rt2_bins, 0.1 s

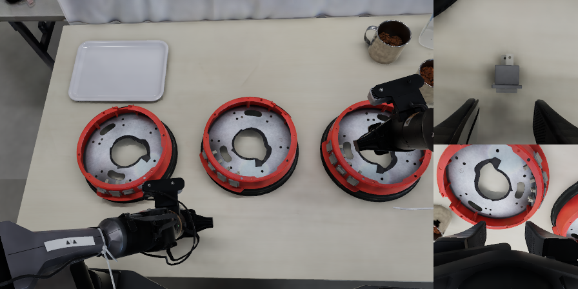R 305 -260 192, 36 2 -93, -28 96 -9, 50. L 148 150 48, 24 4 -97, 10 -100 -2, 43. Camera 0 1 853, 38 8 -92, 6 -100 -7

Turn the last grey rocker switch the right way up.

0 128 128 128 128 128 128 126 128 128 125 128 128 128 155
